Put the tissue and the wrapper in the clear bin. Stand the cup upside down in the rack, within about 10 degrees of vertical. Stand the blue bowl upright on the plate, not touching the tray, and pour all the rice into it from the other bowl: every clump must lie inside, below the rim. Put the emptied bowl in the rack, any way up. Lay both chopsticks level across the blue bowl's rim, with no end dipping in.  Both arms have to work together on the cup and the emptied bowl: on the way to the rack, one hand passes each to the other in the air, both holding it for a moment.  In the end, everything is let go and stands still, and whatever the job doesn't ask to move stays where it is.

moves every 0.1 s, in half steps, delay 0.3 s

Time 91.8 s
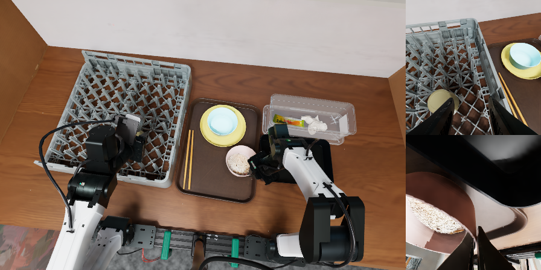C568 R545709297462592494548514413004 L457671321527560575594501466038

R494460546539456488497
R493462548541452486497
R493464554543450487497
R493464554542450485497
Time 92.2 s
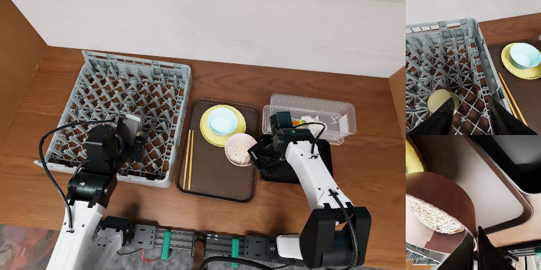C568 R544701303465594501558522422004 L457671321527560575594501466038

R494466552542450485497
R493468554540450484497
R493470554540450484497
R491472556540450484497
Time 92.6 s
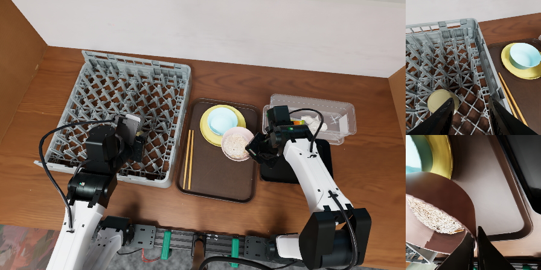C568 R544698310469595510575531442004 L457671321527560575594501466038

R490474557540450484497
R490474559538450483497
R489474563538450483497
R486474567540450484497
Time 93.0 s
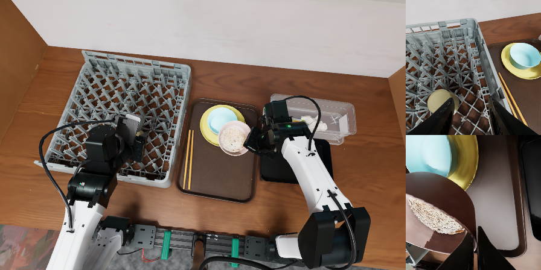C568 R543696317471594519588534465004 L457671321527560575594501466038

R485474569539450486497
R483476570537450485498
R482478572537450485497
R482478574539450486497
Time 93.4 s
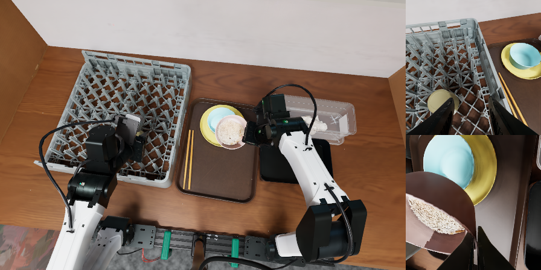C568 R542695326472592528594532491004 L457671321527560575594501466038

R480476573539448486497
R477474575539448486497
R475474574539448486497
R475474574539448488498
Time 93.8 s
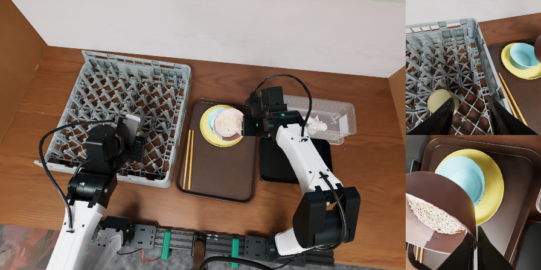C568 R541695337471589536595525517004 L457671321527560575594501466038

R476474572539450488498
R476474572540452490498
R476474566541458495498
R475476560542464499498
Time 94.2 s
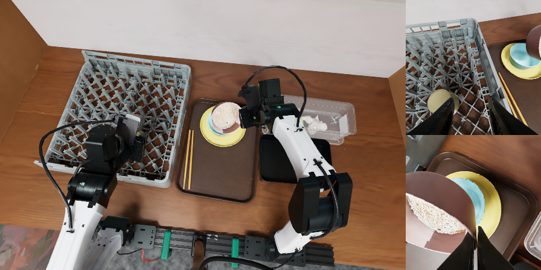C568 R538695348468585543590513542004 L457671321527560575594501466037

R475478551543472504498
R478486542541480509498
R483504524534486512498
R486514515529490514498
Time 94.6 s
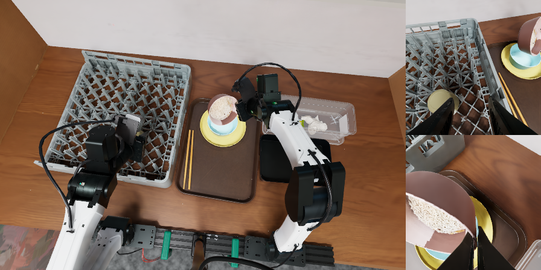C568 R535692360461574555581500558004 L457671321527560575594501466038

R489514509527494516498
R493512504524496517497
R496512499520498516498
R499510496517498515498
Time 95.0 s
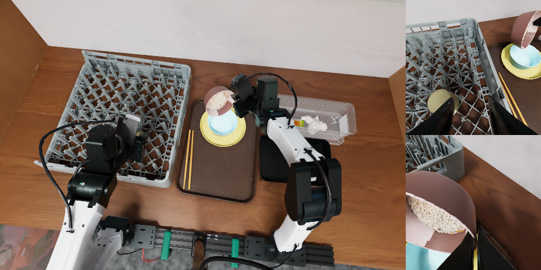C568 R532692366454557568578490561004 L457671321527560575594501466038

R502510492517498515498
R505506491517498515498
R507508490514500516498
R505508489515500514498
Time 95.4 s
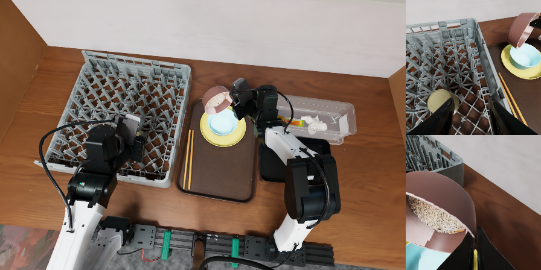C568 R531693367450543575578486560004 L457671321527560575594501466038

R505508489515500514498
R506508487517498515498
R510508486517498515498
R511508482516500517498
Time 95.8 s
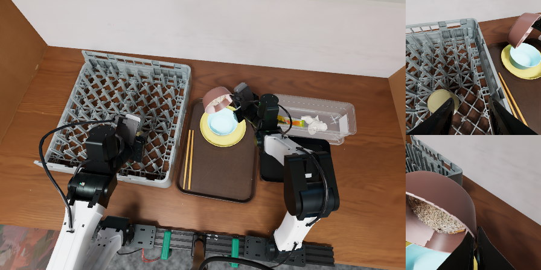C568 R531693366447530580579483559004 L457671321527560575594501466037

R512508480518500517498
R510510480518500517498
R512514478516498517498
R514516479516500517498
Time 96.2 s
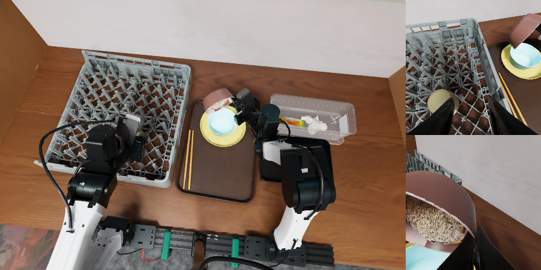C568 R531693365445513583580480556004 L457671321527560575594501466037

R513516485507500512498
R509518490498500508498
R508508494
R509500496
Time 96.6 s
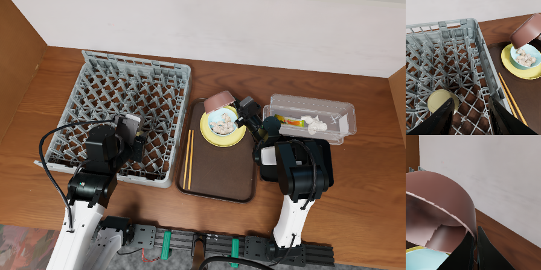C568 R532693362444498583581479554004 L457671321527560575594501466037

R509502496
R509502496
R509502496
R509502496
